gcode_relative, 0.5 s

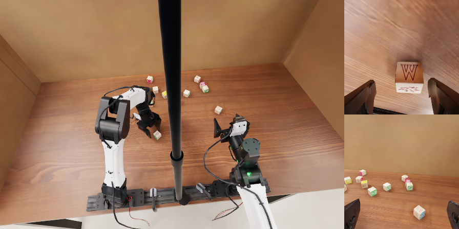R 243 -229 210, 99 12 1, 12 -99 1, 95. L 306 96 39, -31 -21 -93, 65 -76 -5, 59. Camera -166 21 901, 55 -3 -83, -10 -100 -3

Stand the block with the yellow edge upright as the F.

T2 G91 G1 X2.1 Y-4.5 Z19.6 A28.6 B-32.2 C-8.0 S68.1
